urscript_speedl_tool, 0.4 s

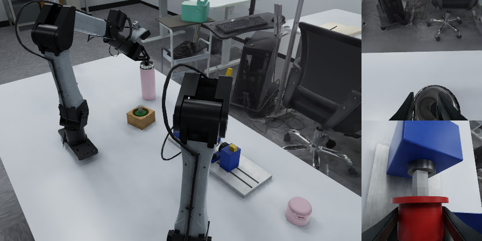R 65 613 839, -16 66 73, 66 -48 58, 44. L -148 504 1217, 63 62 47, 58 2 -81, 26. Camera 692, 0 56 83, 100 0 0

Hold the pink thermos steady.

speedl(in_tool([-0.002, -0.001, -0.001, -0.01, 0.01, 0.01]), a=5) # right
rq_move(255) # right
speedl(in_tool([0.000, 0.000, 0.000, -0.01, 0.01, 0.00]), a=5) # left
rq_move(189) # left
